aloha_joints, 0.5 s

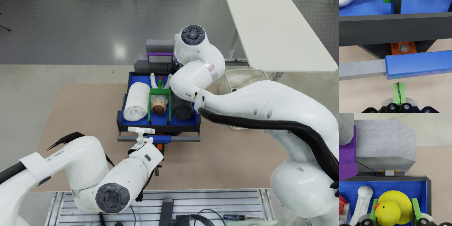R joints 45 13 -15 -96 -13 130 38, 644 -84 241, 46 0 -89, 0 -100 0, 40. L joints -33 -36 -23 -157 32 154 -77, 305 47 187, 65 -18 -74, -13 -98 12, 0. Camera 0 2 897, 55 -3 -83, -2 -100 3
[-0.581, -0.621, -0.399, -2.742, 0.554, 2.681, -1.341, 0.00, 0.780, 0.219, -0.268, -1.676, -0.231, 2.274, 0.660, 0.47]

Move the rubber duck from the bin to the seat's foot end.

[-0.556, -0.603, -0.412, -2.739, 0.571, 2.705, -1.354, 0.00, 0.784, 0.247, -0.269, -1.712, -0.244, 2.340, 0.692, 0.00]
